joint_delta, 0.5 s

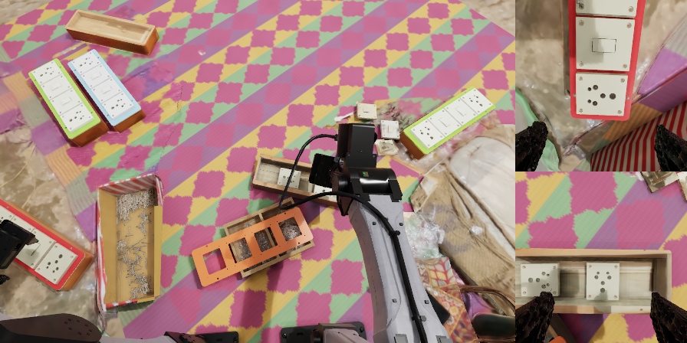R joints -6 89 71 -45 5 10, 374 -203 142, 44 -13 -89, -30 -96 -1, 76. L joints 57 113 110 -78 1 -2, 220 490 162, 8 11 -99, 86 -52 1, 84. Camera 145 -1 764, 36 -3 -93, -7 -100 0

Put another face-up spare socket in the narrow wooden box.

done
